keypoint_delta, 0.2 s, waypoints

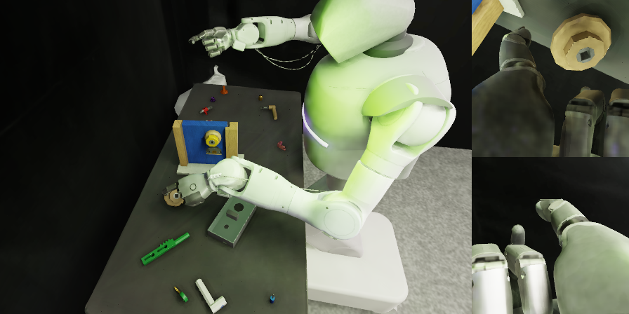R -142 414 998, -52 -21 -83, 72 -63 -29, 28, tips -51 -72 199, -47 -106 197, -29 -73 101, -9 -76 96, 11 -84 87. L -181 751 575, -36 84 40, -78 -4 -63, 90, tips -59 45 197, -60 153 196, -23 80 98, -2 81 92, 15 86 84. Camera 826, 0 72 70, 100 0 0

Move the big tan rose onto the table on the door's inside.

R501495502493500505498492503t500500500i500500500 L493504498503506490504500502t500501500i500499500m500500500
